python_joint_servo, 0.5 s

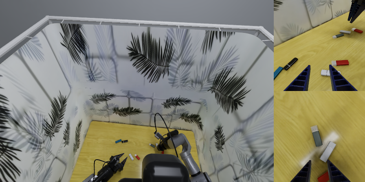R joints -32 -24 16 -96 -41 86 -107, 426 -111 74, 26 37 -89, 74 -67 -6, 30. L joints 12 55 -33 -108 20 -17 87, 327 160 101, 74 -63 -24, -67 -73 -13, 36. Camera -49 74 1251, 68 1 -73, 3 -100 2
right.servo_j([-0.566, -0.417, 0.279, -1.678, -0.711, 1.509, -1.871])
right.gripper.move(0.030)
left.servo_j([0.213, 0.961, -0.578, -1.881, 0.347, -0.290, 1.522])
left.gripper.move(0.036)

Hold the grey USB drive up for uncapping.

right.servo_j([-0.565, -0.420, 0.290, -1.559, -0.817, 1.343, -2.164])
right.gripper.move(0.029)
left.servo_j([-0.071, 1.043, -0.785, -1.706, 0.278, -0.434, 1.388])
